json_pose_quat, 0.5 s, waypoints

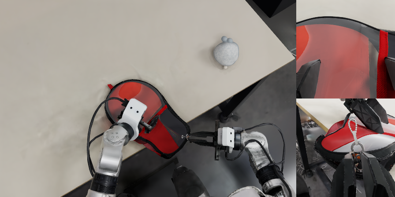R 187 -192 47, 62 77 -13, 78 -61 10, 7. L 326 -131 35, 30 -77 -56, -92 -40 5, 68. Camera 110 3 844, 29 -18 -94, -54 -84 0
{"right": {"position": [0.187, -0.192, 0.047], "rotation": [0.254, -0.661, -0.360, -0.607], "gripper": 0.007}, "left": {"position": [0.326, -0.131, 0.035], "rotation": [0.276, 0.746, -0.475, 0.377], "gripper": 0.068}}

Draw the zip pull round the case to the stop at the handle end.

{"right": {"position": [0.157, -0.130, 0.043], "rotation": [0.199, -0.578, -0.504, -0.610], "gripper": 0.000}, "left": {"position": [0.326, -0.121, 0.021], "rotation": [0.257, 0.765, -0.471, 0.356]}}
